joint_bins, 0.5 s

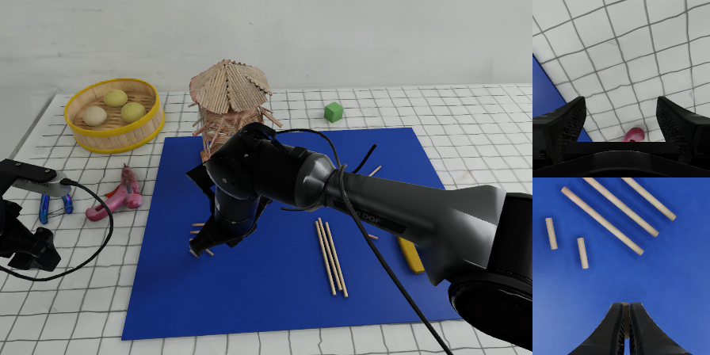R joints 52 132 -115 -3 64 15, 315 111 61, 15 15 -98, 66 -75 -1, 3. L joints 23 87 -58 -8 60 46, 269 396 107, 11 -5 -99, 31 95 -2, 70. Camera 27 60 535, 66 -2 -75, -3 -100 0

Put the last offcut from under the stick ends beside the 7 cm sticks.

128 135 130 130 116 114 0 128 128 128 128 128 128 178
